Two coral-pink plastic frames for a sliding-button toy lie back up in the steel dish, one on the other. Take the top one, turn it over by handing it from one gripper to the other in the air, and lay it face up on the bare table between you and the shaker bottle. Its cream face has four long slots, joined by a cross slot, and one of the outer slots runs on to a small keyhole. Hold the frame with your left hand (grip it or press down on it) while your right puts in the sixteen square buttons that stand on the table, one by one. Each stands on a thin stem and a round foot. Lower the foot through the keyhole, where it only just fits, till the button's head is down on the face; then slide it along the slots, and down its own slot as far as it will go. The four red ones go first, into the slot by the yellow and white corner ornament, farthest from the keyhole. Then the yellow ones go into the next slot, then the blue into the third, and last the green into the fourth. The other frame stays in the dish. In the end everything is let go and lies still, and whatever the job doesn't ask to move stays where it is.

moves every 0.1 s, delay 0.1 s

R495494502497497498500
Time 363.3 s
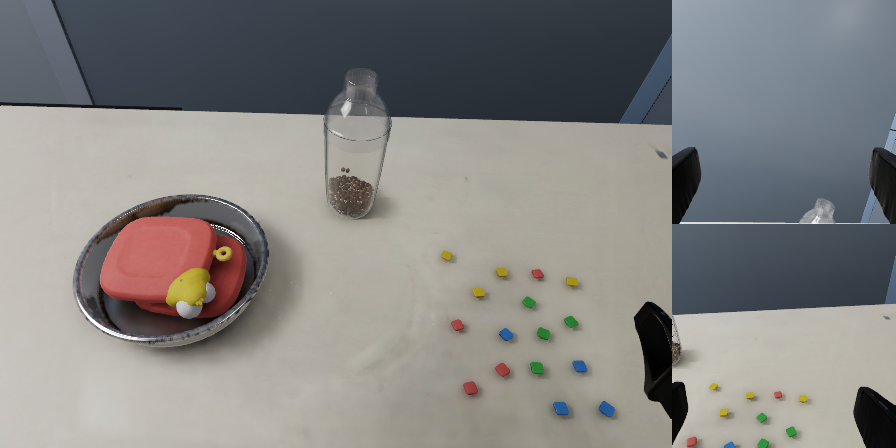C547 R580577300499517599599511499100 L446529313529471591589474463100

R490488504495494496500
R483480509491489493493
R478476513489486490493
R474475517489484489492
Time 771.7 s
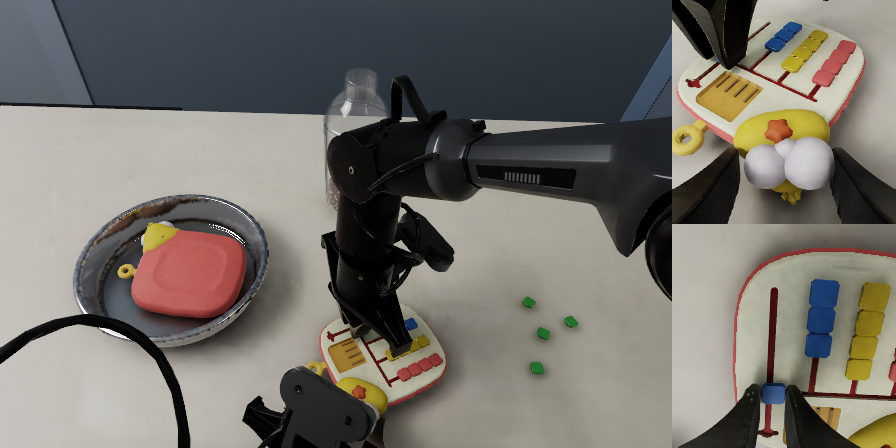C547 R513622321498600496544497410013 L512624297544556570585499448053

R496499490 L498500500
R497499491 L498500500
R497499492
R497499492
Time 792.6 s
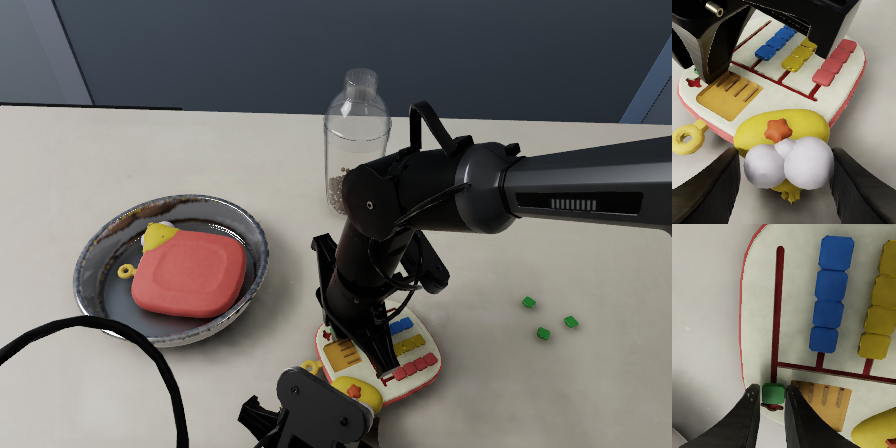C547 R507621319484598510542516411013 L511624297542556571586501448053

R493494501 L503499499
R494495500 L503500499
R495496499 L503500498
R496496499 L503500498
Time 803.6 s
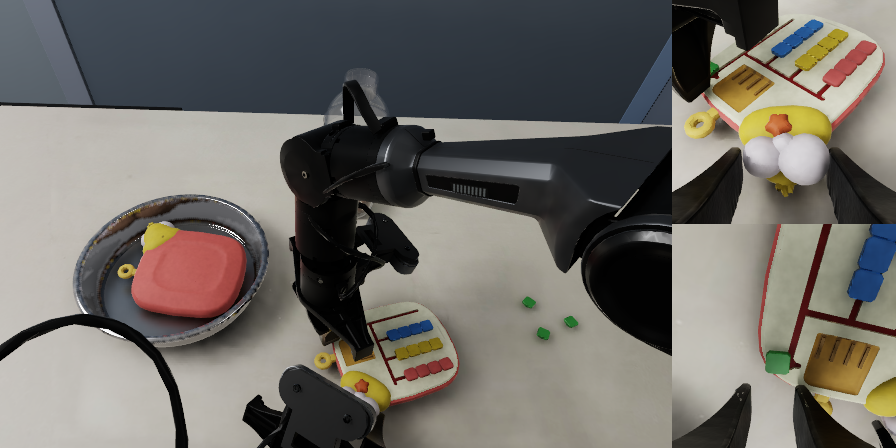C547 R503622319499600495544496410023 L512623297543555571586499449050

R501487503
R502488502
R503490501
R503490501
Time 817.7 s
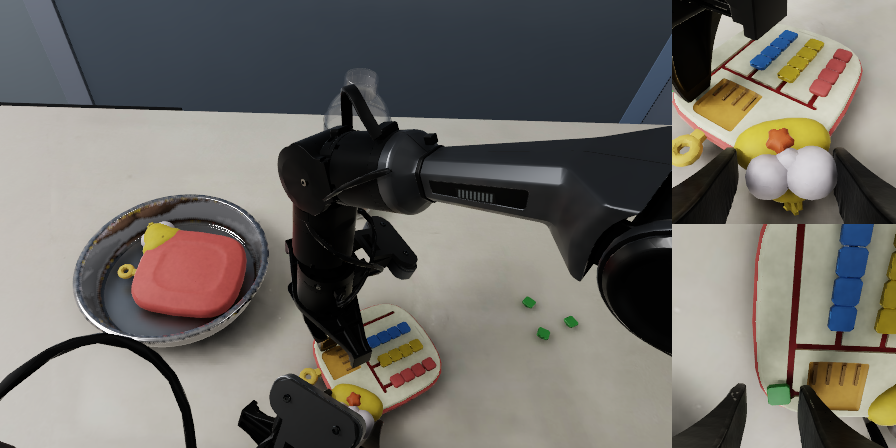C547 R502622318498600498545499411029 L511624296546552572585498447055

R499500499500500500471
R498500500500500500485
R498499501501500500487
R498499501501500500487
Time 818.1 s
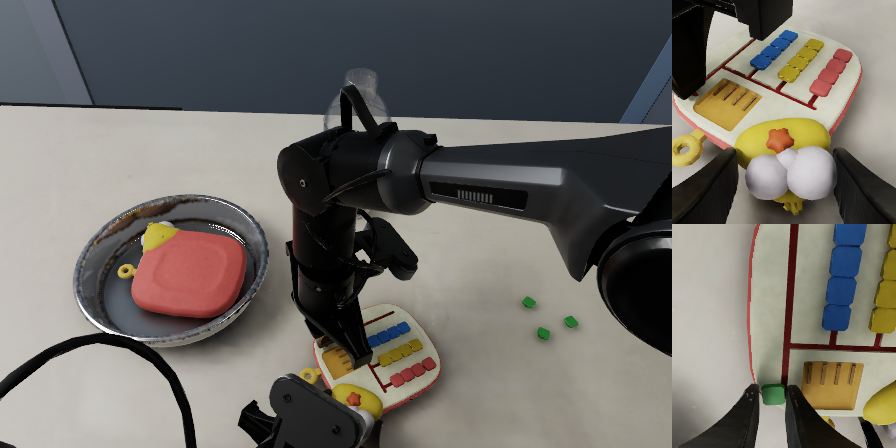C547 R503622317499600497545498411013 L511624296546552572585498447055

R498500501501500500487
R499500501
R499499501
R500500501
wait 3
R500499499498500500490
R501499498
R502500496
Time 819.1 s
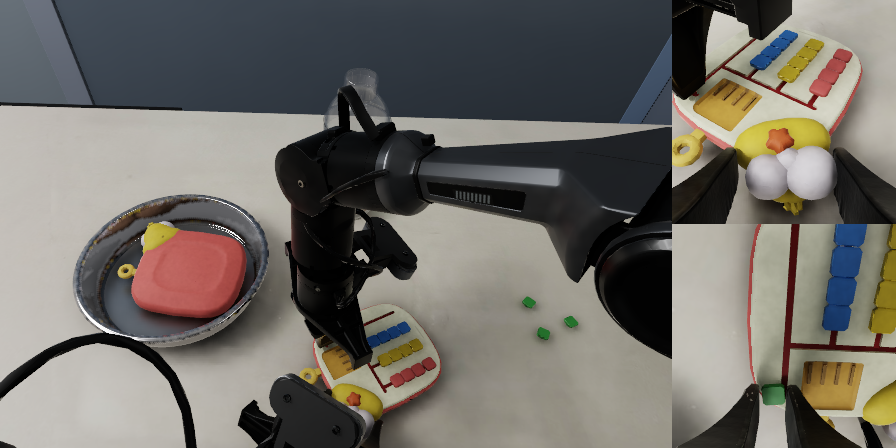C547 R503622317499600497545498411013 L511624296546552572585498447055

R503500495
R503500495
R504500495
R504500495
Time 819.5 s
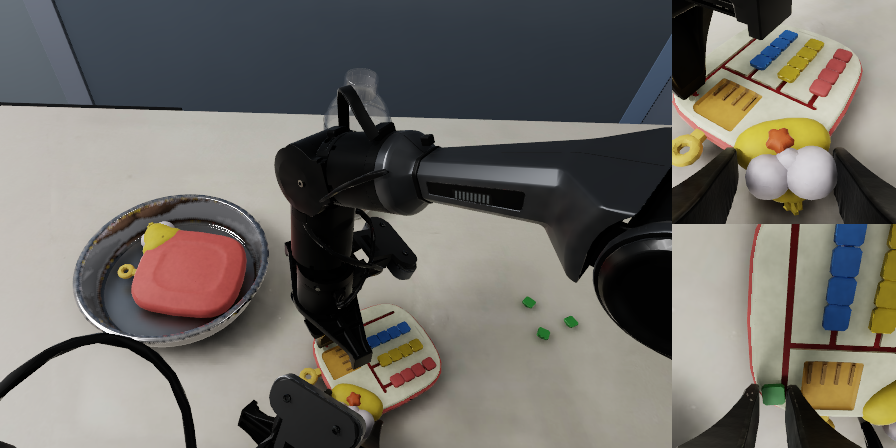C547 R503622317499600497545498411013 L511624296546552572585498447055

R504500495
R504500495
R504500495
R503500495
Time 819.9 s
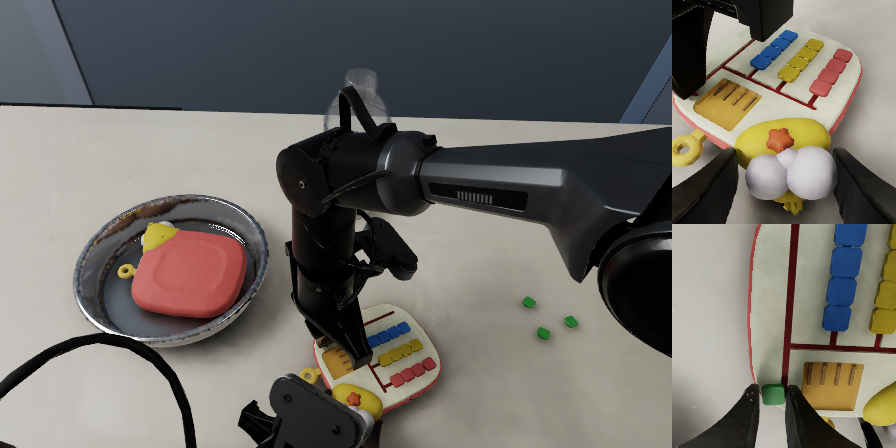C547 R503622317499600498545498411013 L511624296546552572585498447055

R502500496
R502500498
hold
hold
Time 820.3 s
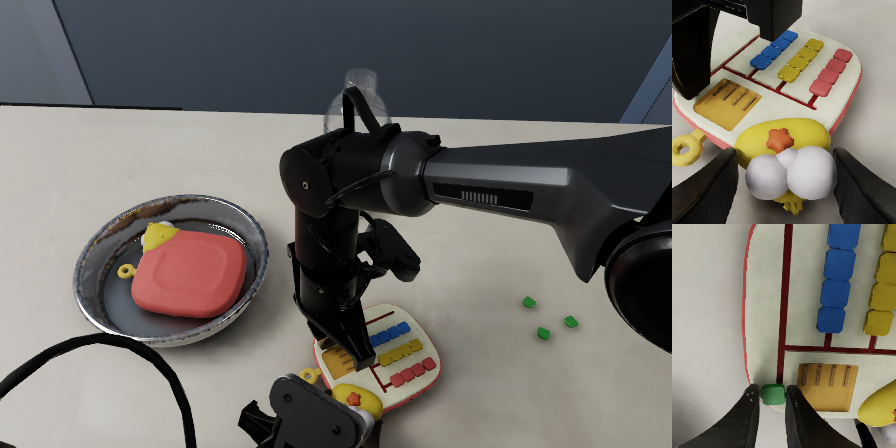C547 R503622317499600497545498411013 L511624296546552572585498447055

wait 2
R501500497
R501500496
R501500496
R500500497
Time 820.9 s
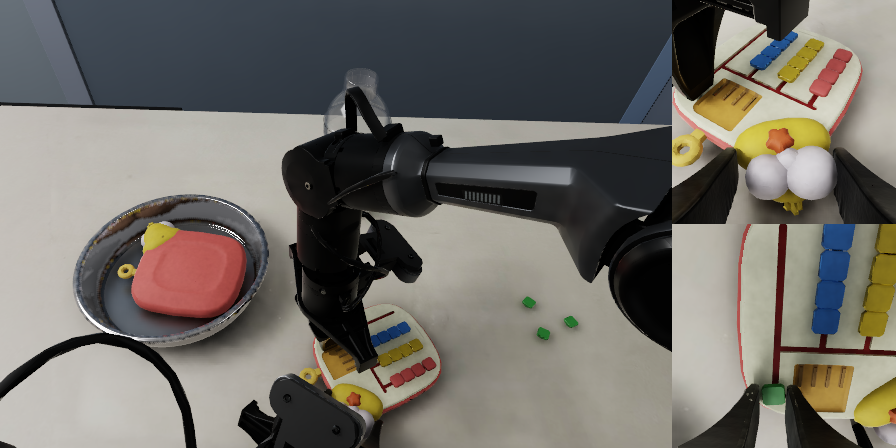C547 R504622316499600496545497411013 L511624296546552572585498447055

R501500499
R503500501
R505500503
R507500504
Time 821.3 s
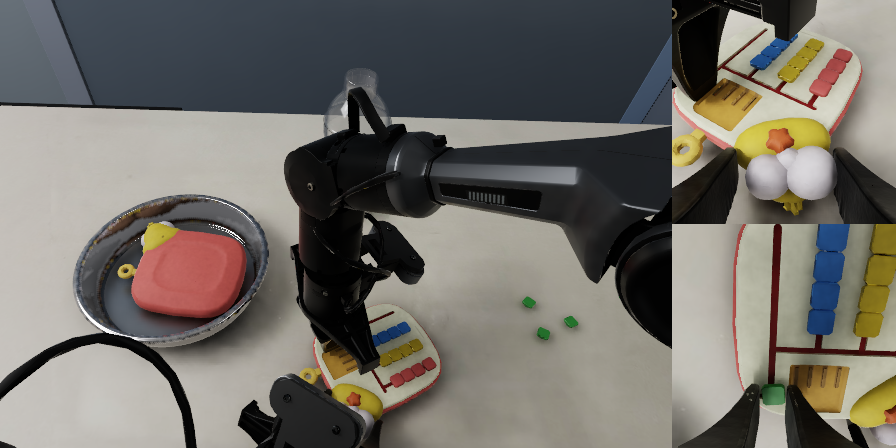C547 R504622316498600496545497411013 L511624296546552572585498447055

R506500504
R505501503
R504501502
R502500501
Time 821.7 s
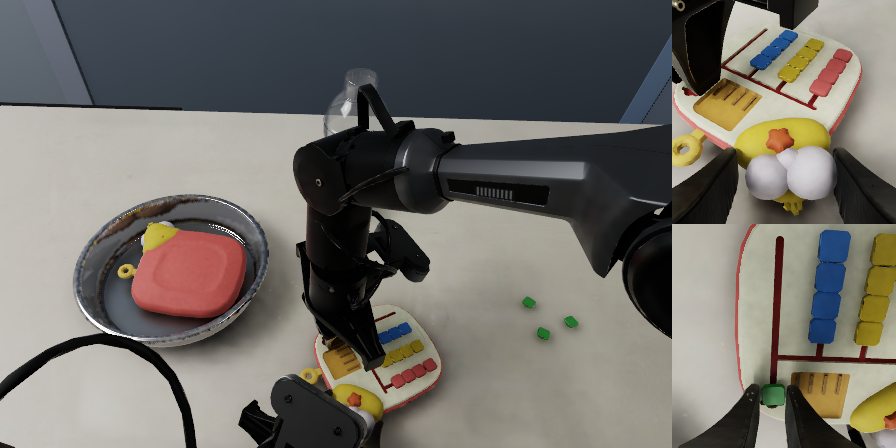C547 R506622317498600496545497411013 L511624296546552572585498447055

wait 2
R502499504
R503499507
R507499509
R509499511
R507499509
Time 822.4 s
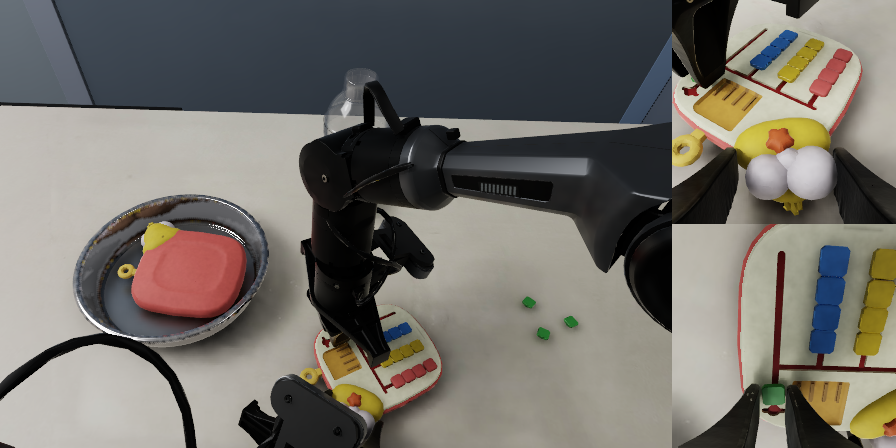C547 R508621318498600495544497410013 L511624296546552572585498447055

R507499509
R507499509
R508500510
R506499509
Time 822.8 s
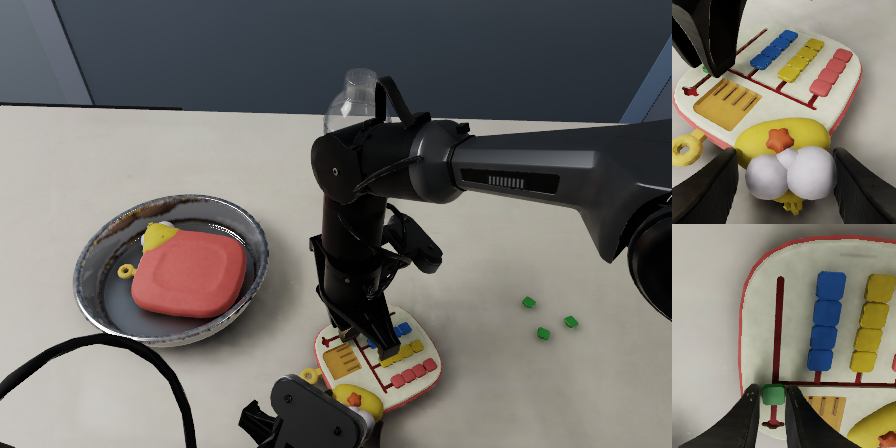C547 R510622319499600494545495411013 L511624296546552572585498447055

R506499508
R506499508
R507499508
R505499506
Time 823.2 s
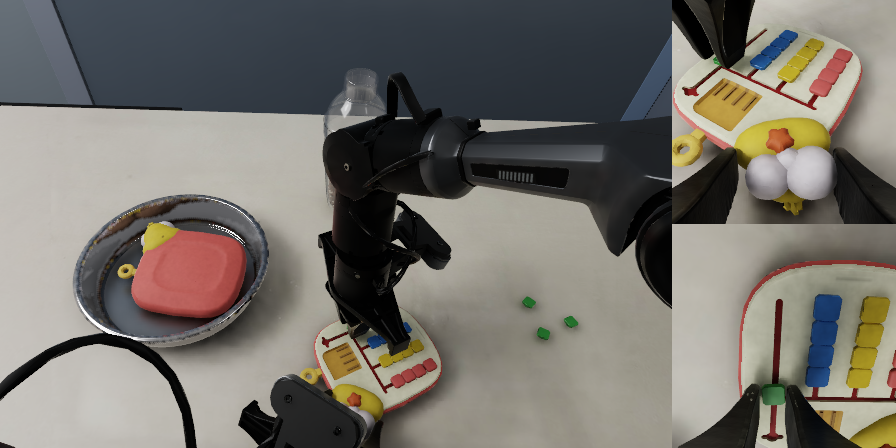C547 R512622321499600494545495411013 L511624296546552572585498447055

R502499505
R500499504
R498500503
R498500503
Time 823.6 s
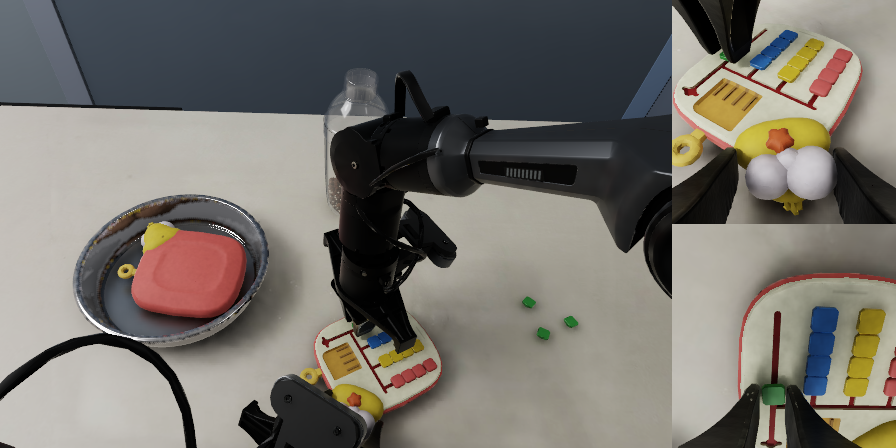C547 R514621321499600495545496411013 L511624296546552572585498447055

R498499504
R499499503
R499500503
R499500502
R499499502
hold
R506500503
R513500505
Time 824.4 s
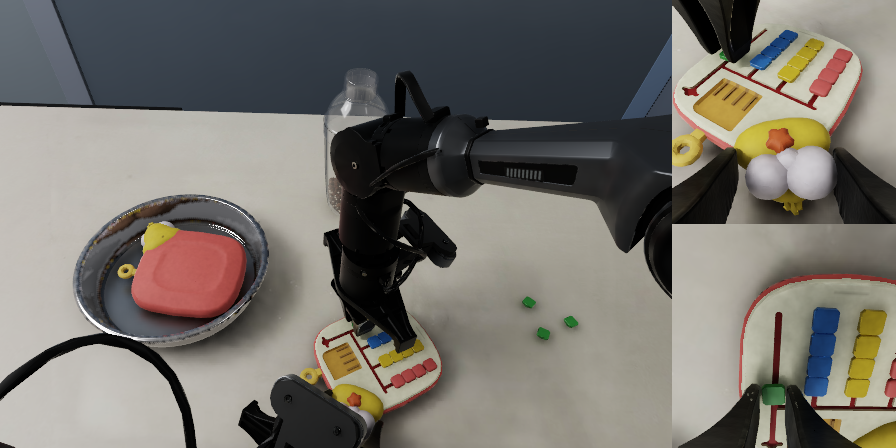C547 R514622321499600495545496411013 L511624296546552572585498447055

R520500508
R524500511
R524501512
R524501512
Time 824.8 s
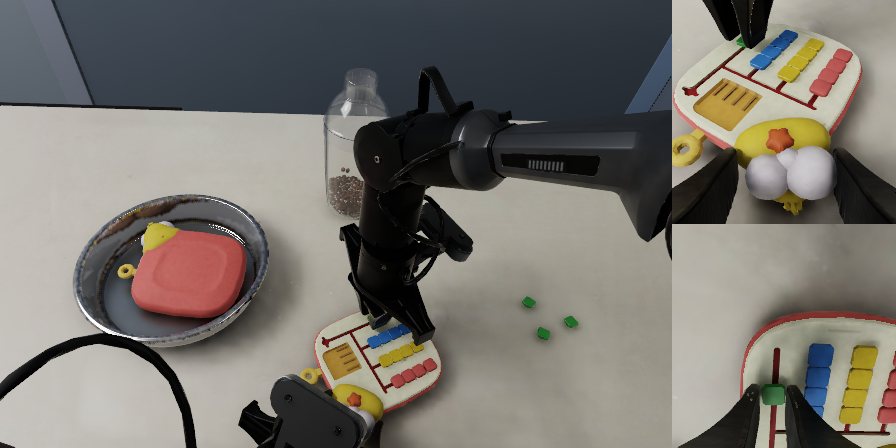C547 R520622325499600496545497411013 L511624296546552572585498447055

R519501509
R515501506
R510501504
R507501502
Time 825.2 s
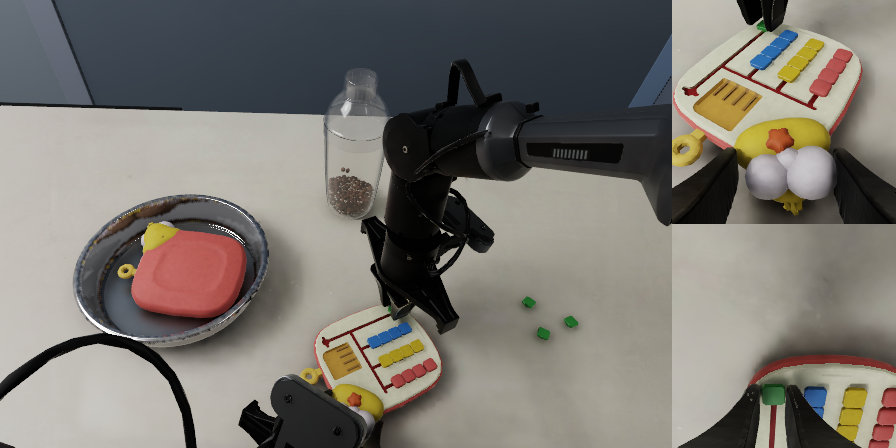C547 R525622327499600496546497411013 L512624296546552572585498447055

R505501501
R502500500
R501500500499502499514
R501500500499502499510
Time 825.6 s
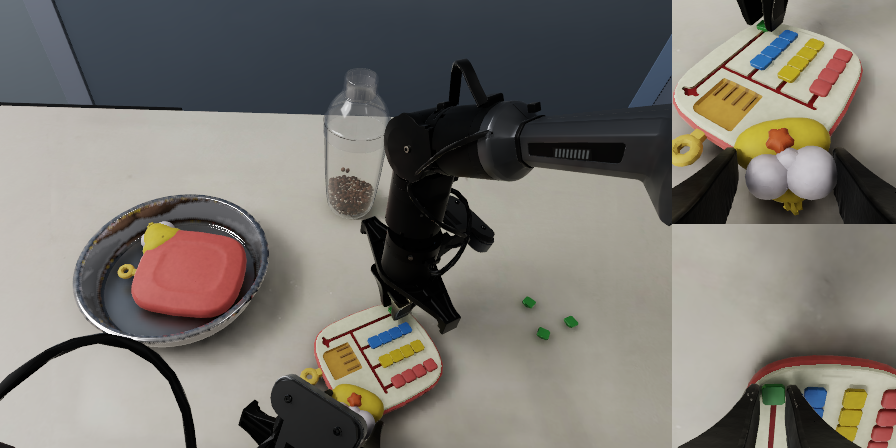C547 R525622327498600496546497411015 L512624296546552572585498447055

R501495501499501500507
R500491501
R512491504499499500500
R523493506499497499500
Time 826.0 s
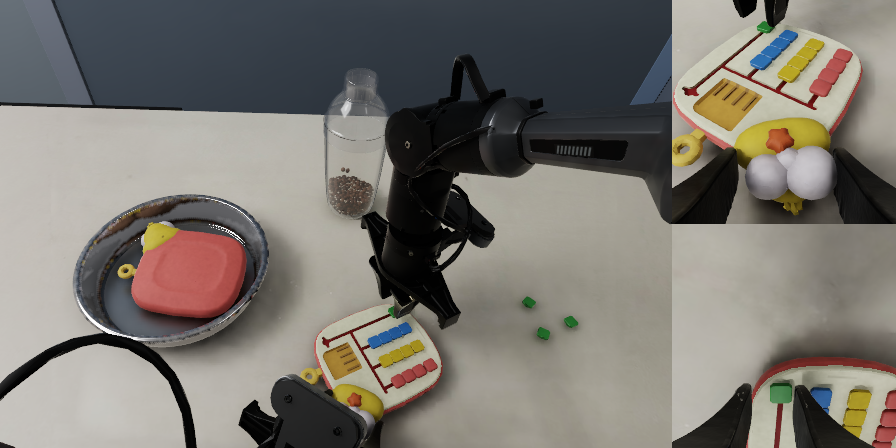C547 R526620329498600497546499411023 L512624296546552572585498447055

R535496509500494499507
R543500507499492498507
R544502506499492499500
R543503506499492499500
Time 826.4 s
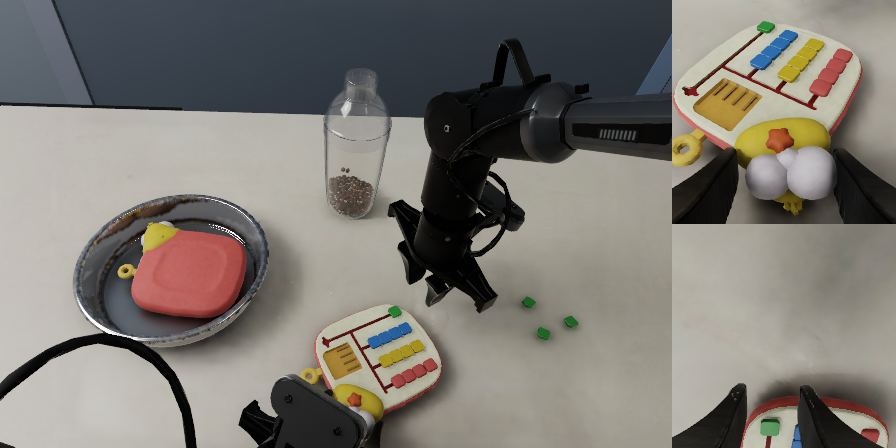C547 R536619332499600498551499414029 L512624296546552572585498447055

R543503505500492500500
R543503504500492499500
R530503502500495500500
R531503500500495500500
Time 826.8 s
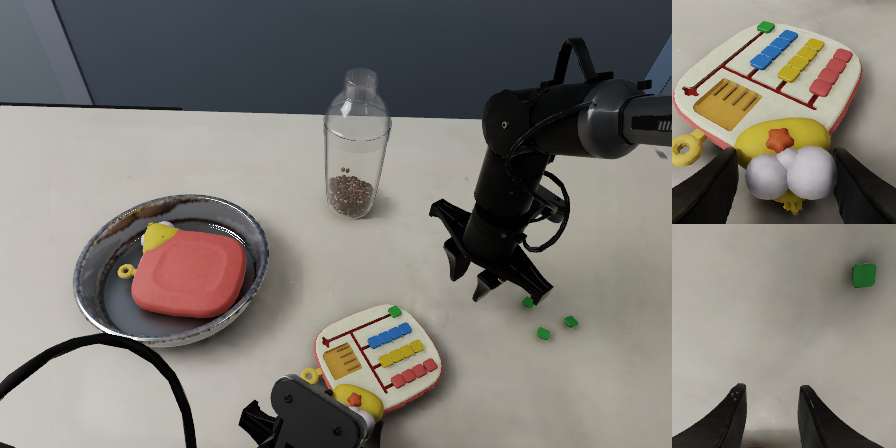C547 R552619335500600499559499419029 L512624296546552572585498447055

R533503499500494500500
R537503498500494500500
R530503498500495499500
R524503497500495500500
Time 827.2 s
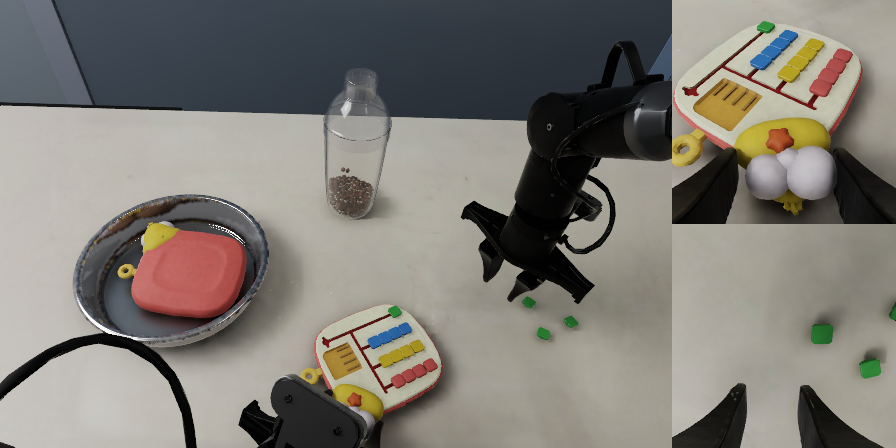C547 R563620335500600500563500423029 L512624296546552572585498447055

R520503497500496500500
R518502496499497500500
R515502496499498500500
R512502496
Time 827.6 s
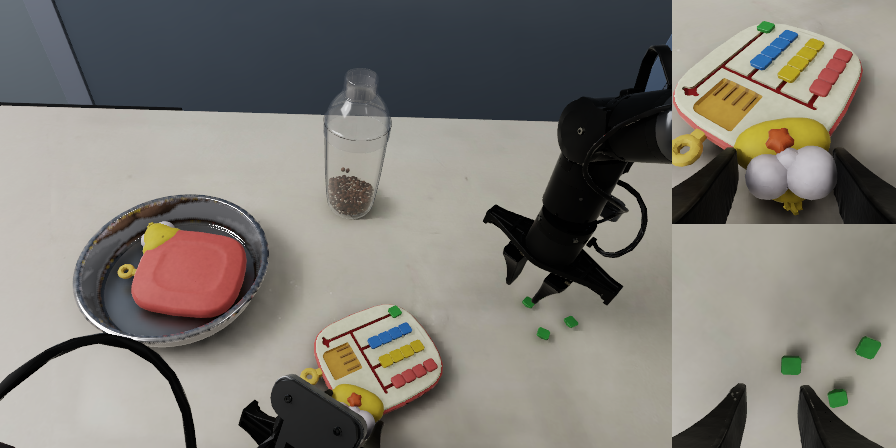C547 R569620335500600500566500425029 L512624296546552572585498447055

R507505497
R503508497
R500510497
R499512497
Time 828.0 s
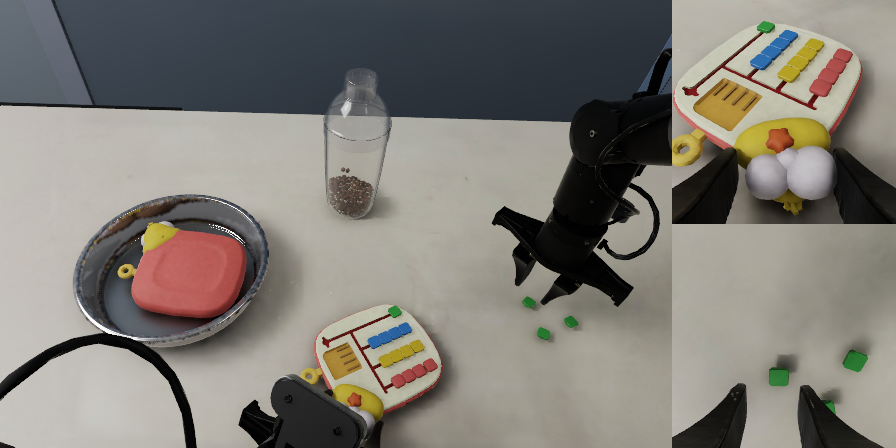C547 R571621335500600501567501426029 L512624296546552572585498447055

R500511497
R500510496
R500508495
R500508495
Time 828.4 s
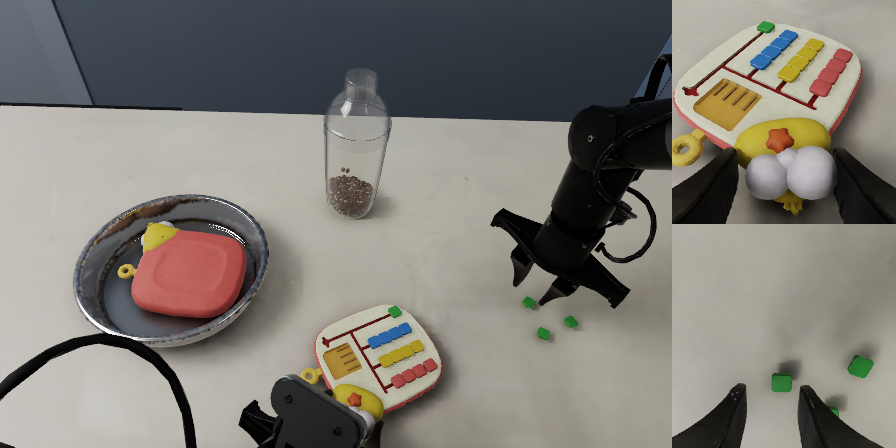C547 R571622335500600502567502426029 L512624296546552572585498447055

R500507495
R500507495
R500506496
R500504497
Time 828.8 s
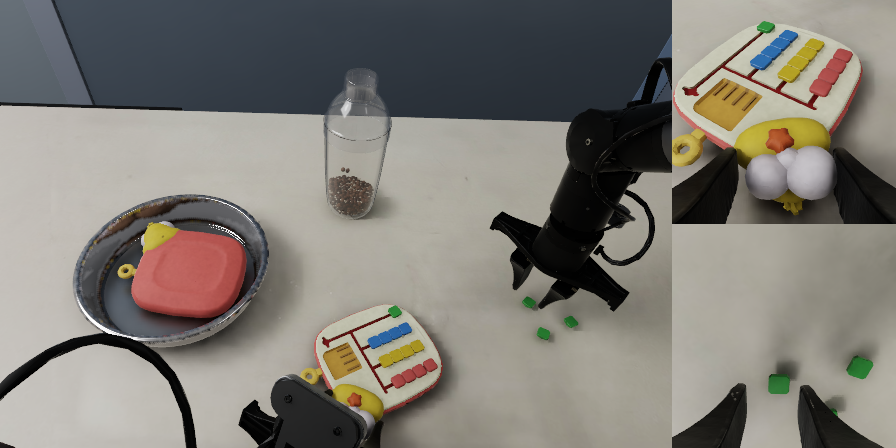C547 R571623334500600500567500426029 L512624296546552572585498447055

R499502498
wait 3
R499504500
R500508500
R500507500
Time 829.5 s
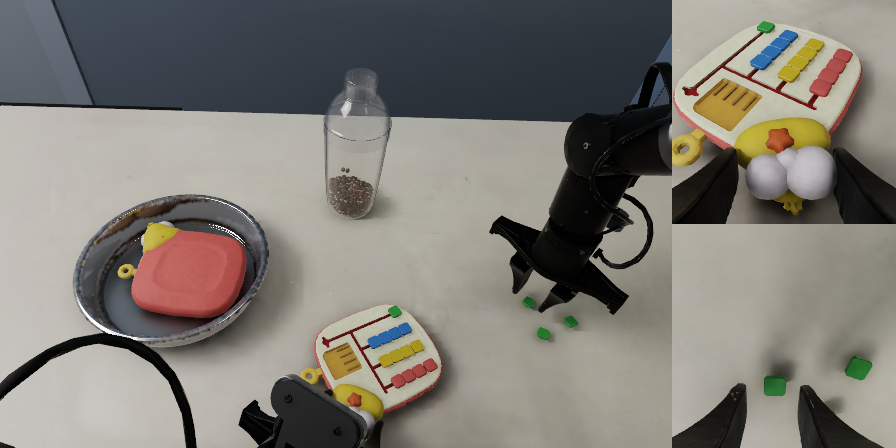C547 R571625334500600499567500426029 L512624296546552572585498447055

R500504500
R500501501501499500471
R500500501501499500471
R500500500500500500485
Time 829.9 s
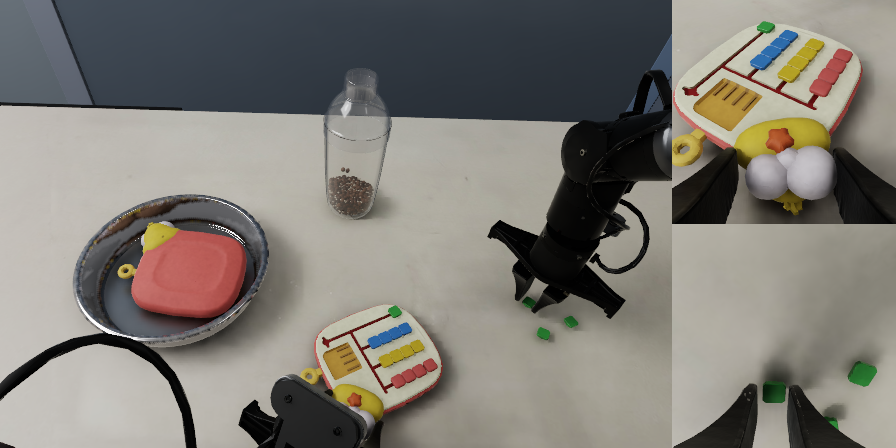C547 R571626334500600499567500426014 L512624296546552572585498447055

R500500500500500500488
R500500500500500500488
R500500500500500500488
R493491501501500501490
R487482501501501501490
R473481502501503503490
R461481504502505504490
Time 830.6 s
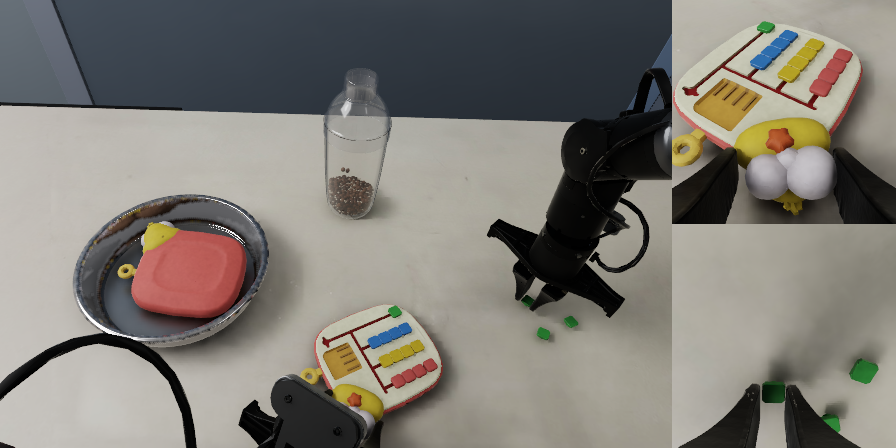C547 R569624334499600500567501426012 L512624296546552572585498447055

R455485504502506505490
R453486502502506505490
R453486500502506505490
R452486499502507505490
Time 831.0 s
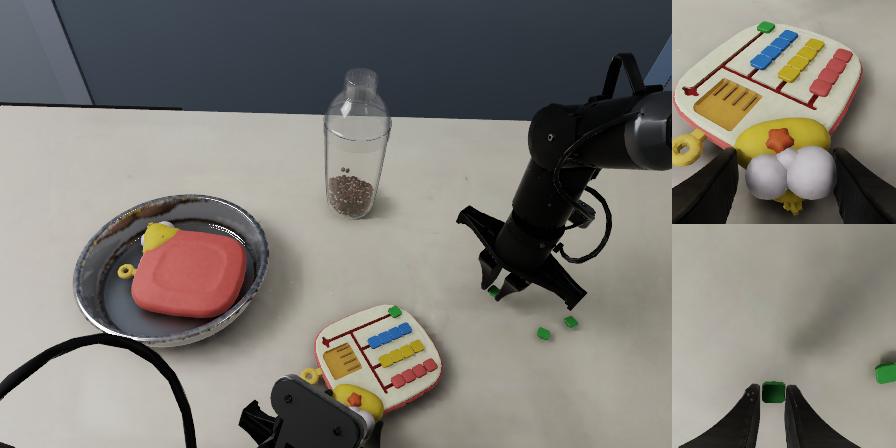C547 R557622335495600502563505423013 L512624296546552572585498447055

R452486496502507505490
R451486494502507505490
R452487492503507505490
R452487492503507505490
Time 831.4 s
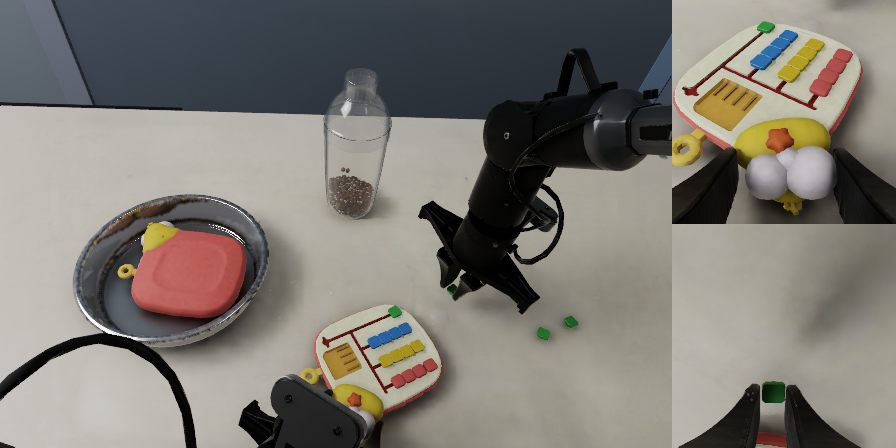C547 R541619332491600504558508419013 L512624296546552572585498447055

R452489491503506505490
R453490491503506505490
R453491489504506506490
R453493487504507506490
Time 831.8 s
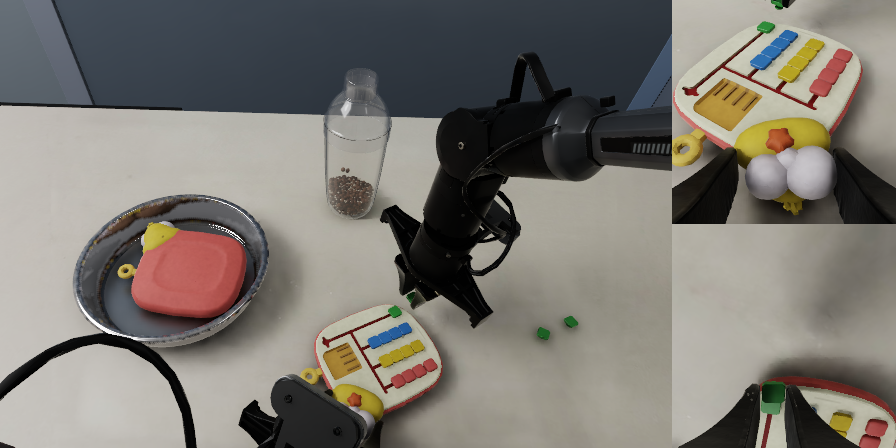C547 R527618328488599506553511416013 L512624296546552572585498447055

R456494486503506506490
R461495484502506505490
R466495483502505504490
R471496485501505504490
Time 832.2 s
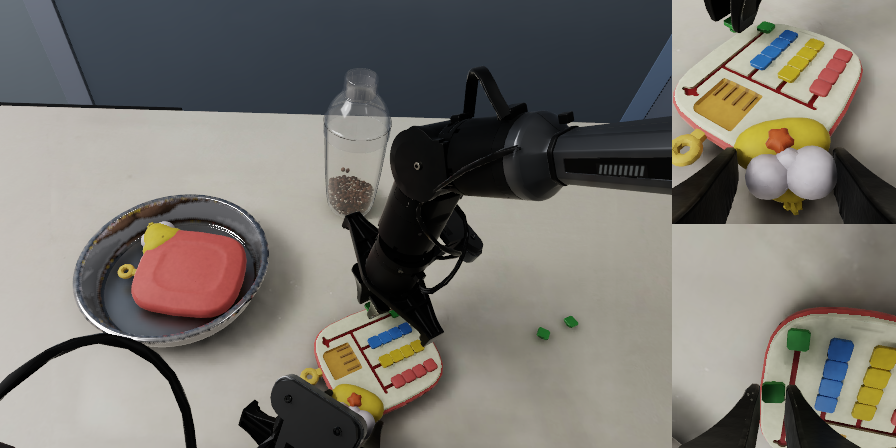C547 R515618324484598510547516413013 L512624296546552572585498447055

R475496487501504503490
R482496490501503503490
R485497491501503502490
R487498492
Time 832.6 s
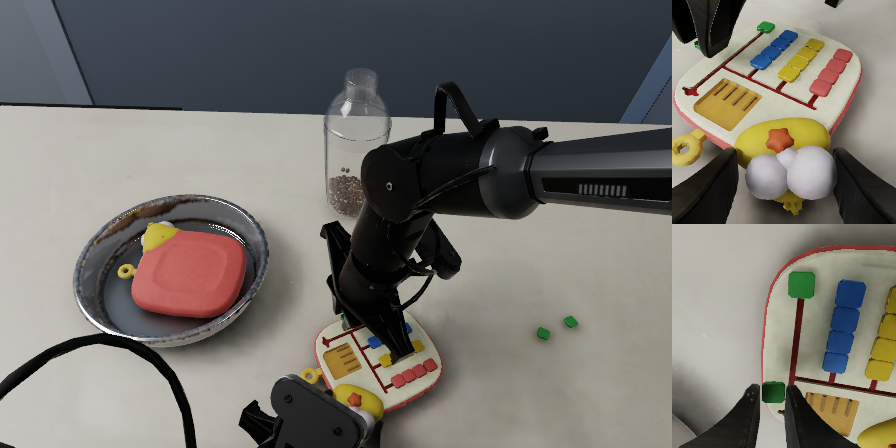C547 R509618321482598511544518412013 L512624296546552572585498447055

R487498493
R488499493
R489500494
R489501494
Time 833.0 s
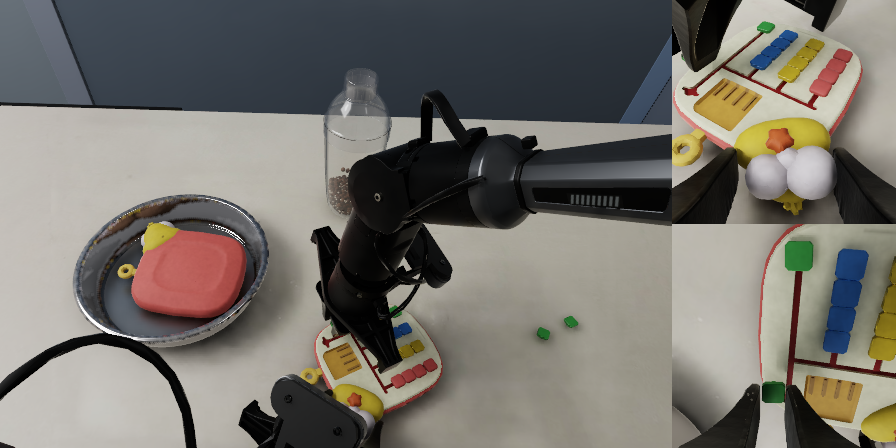C547 R506618319482598512543519412013 L512624296546552572585498447055

R490501494
R492500496
R494499498
R495499499
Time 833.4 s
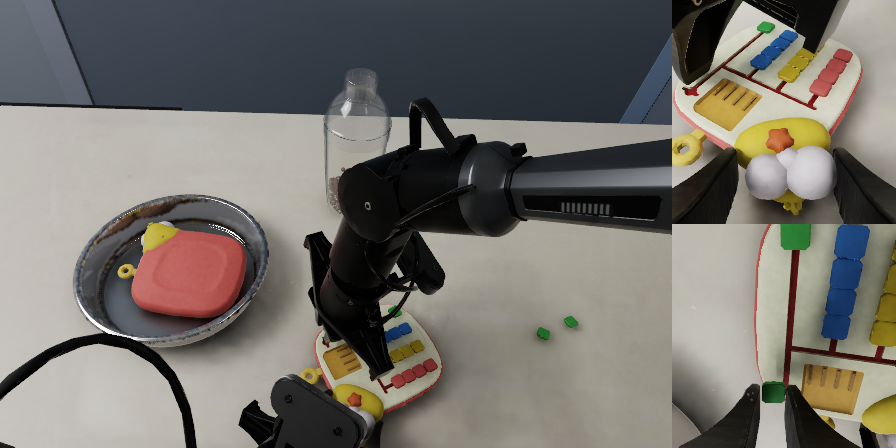C547 R504619318482598512543519411013 L512624296546552572585498447055

R495499500
R496498500
R496498500
R496498500
R497498500
hold
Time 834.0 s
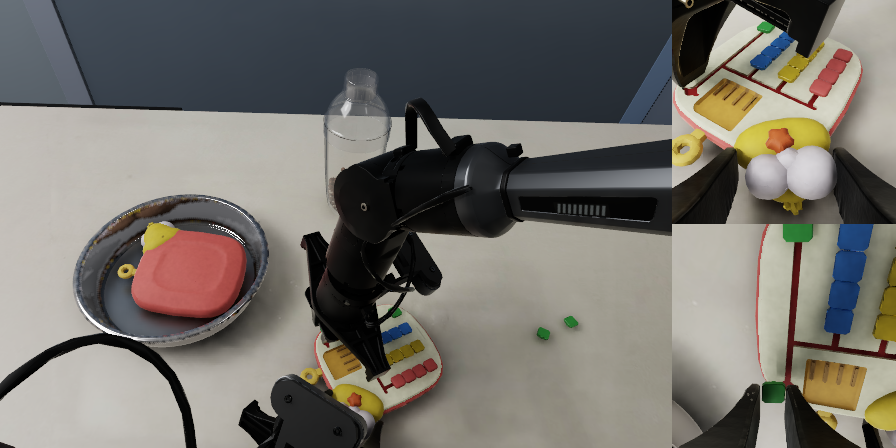C547 R503619318481598512542519411013 L512624296546552572585498447055

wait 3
R500503496
R499505493499501500490
R499506494
R501507495
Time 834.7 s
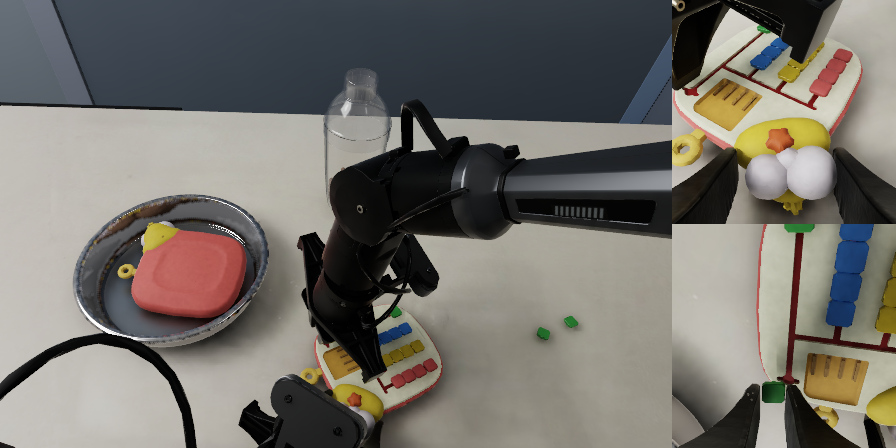C547 R503619317481597512542519411013 L512624296546552572585498447055

R502506497
R502506497
R503505495
R505504494
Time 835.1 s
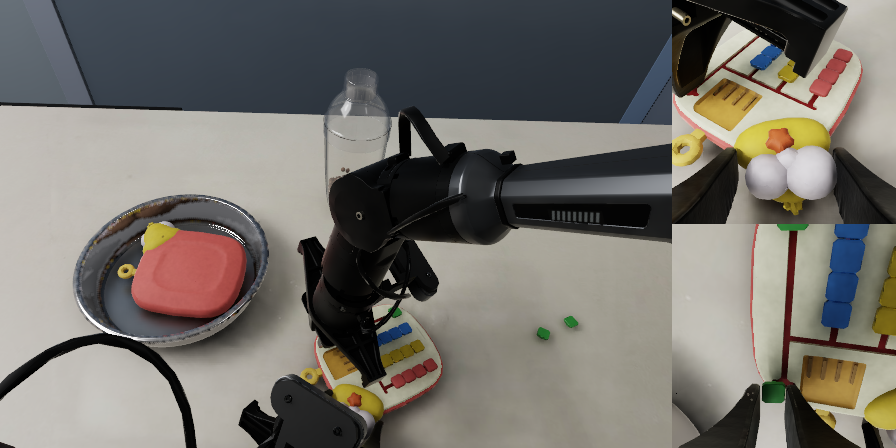C547 R503620316482598512542519411013 L512624296546552572585498447055

R506504493
R507503493
R507503492
R507503493
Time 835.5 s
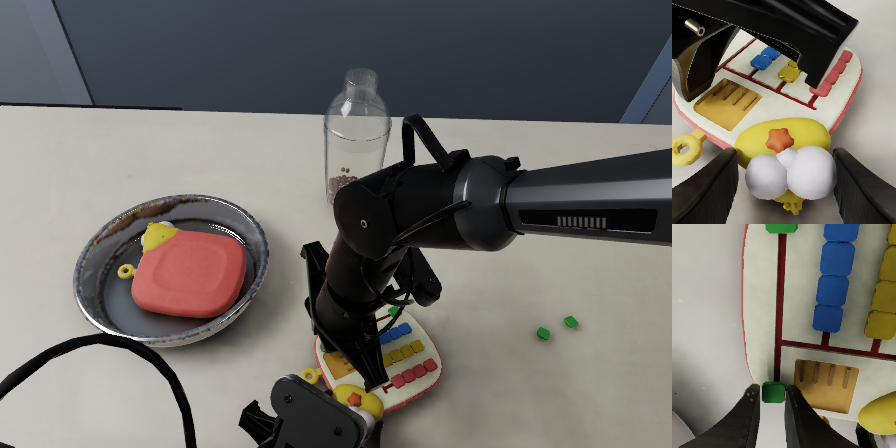C547 R504621315481597513542519411013 L512624296546552572585498447055

R505502494
R504504495
R504504496494500495490
R504504496489500489490
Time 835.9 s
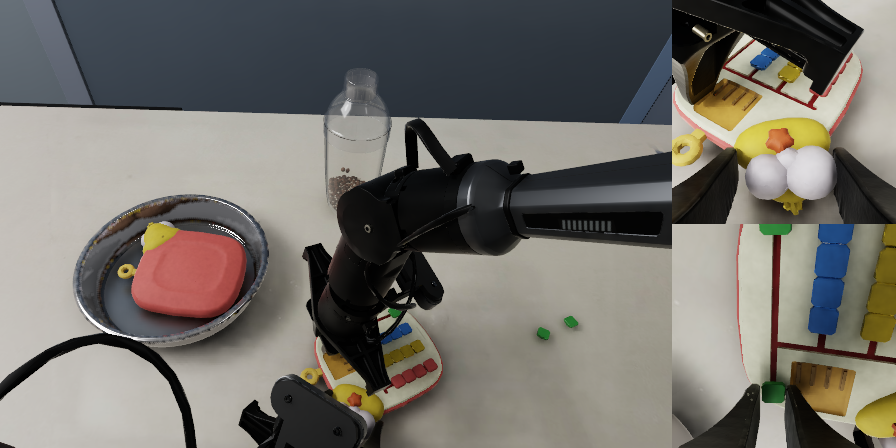C547 R504621315481597513542520411013 L512624296546552572585498447055

R503503497485500485490
R505503499484500483490
R506503500489500488490
R509502501494500493490
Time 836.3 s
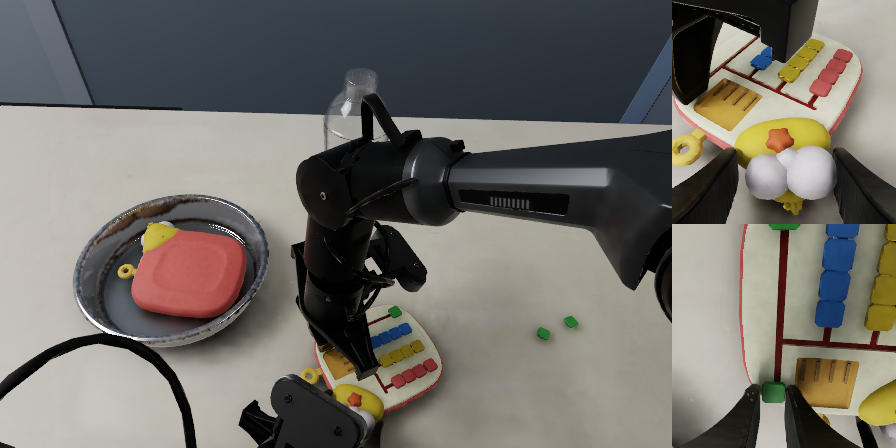C547 R503622316494600500544502410013 L512624296546552572585498447055

R510502500497500497490
R510502501
R509502501
R508502500
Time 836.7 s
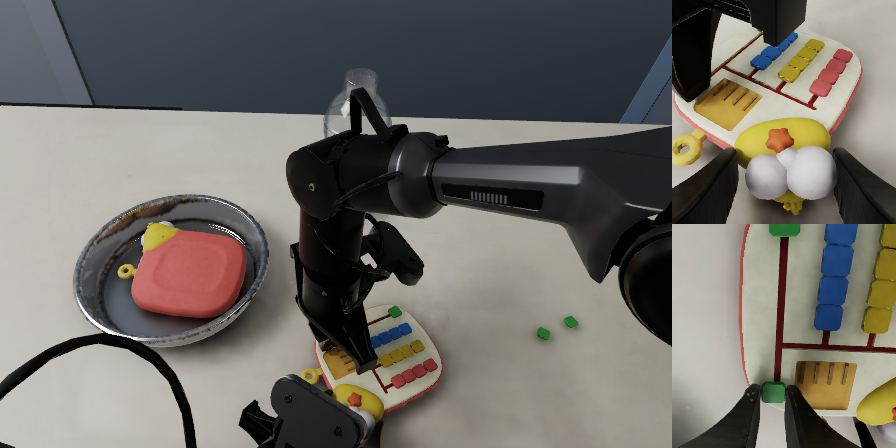C547 R504622316497600497544499410013 L512624296546552572585498447055

R507502499
R507502499
R507502499
R507502499
R506502499
R505502500
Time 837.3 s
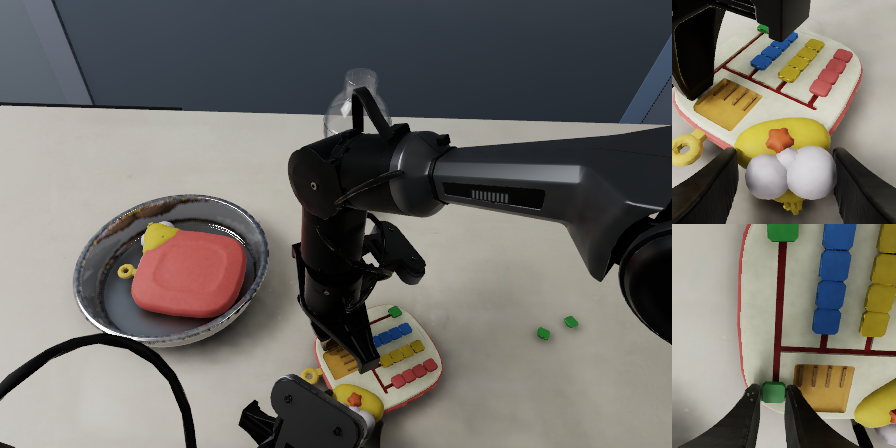C547 R504622316497600497544498410013 L512624296546552572585498447055

R504502499
R502502499
R501501498
R501501498
R501501498
R501501499
R501501499
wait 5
R501500502
R502498506
R506498509
